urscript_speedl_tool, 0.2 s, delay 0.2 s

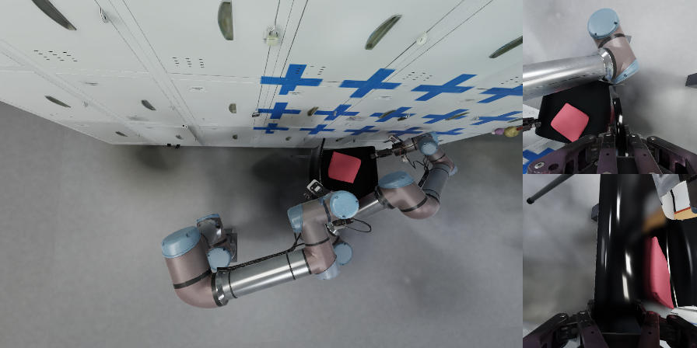R 808 1298 230, -72 65 -23, -66 -75 -3, 58. L 344 905 -28, 19 98 1, -95 18 -26, 14. Camera 1327, 9 99 9, 100 -9 0

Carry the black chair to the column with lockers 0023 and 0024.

speedl(in_tool([0.001, 0.029, 0.037, -0.01, -0.05, 0.03]), a=5) # right
rq_move(118) # right
speedl(in_tool([-0.017, 0.049, -0.011, 0.00, 0.00, 0.03]), a=5) # left
rq_move(255) # left
